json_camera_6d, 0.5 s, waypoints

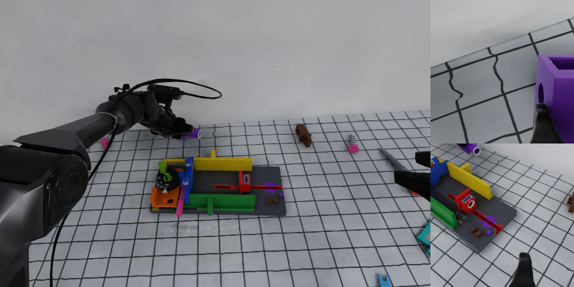R 315 38 420, -49 -13 86, 81 -44 39, 56. L -111 -36 739, 20 18 96, 95 19 -23, 36. Camera 577, -4 -69 -72
{"right": {"position": [0.315, 0.038, 0.420], "rotation": [-0.327, -0.888, -0.323, 0.807, -0.440, 0.394], "gripper": 0.056}, "left": {"position": [-0.111, -0.036, 0.739], "rotation": [0.230, -0.964, 0.134, 0.953, 0.195, -0.231], "gripper": 0.036}}

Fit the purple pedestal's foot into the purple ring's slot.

{"right": {"position": [0.314, 0.037, 0.417], "rotation": [-0.334, -0.882, -0.333, 0.806, -0.450, 0.384], "gripper": 0.057}, "left": {"position": [-0.113, -0.041, 0.733], "rotation": [0.221, -0.967, 0.130, 0.955, 0.188, -0.228], "gripper": 0.000}}
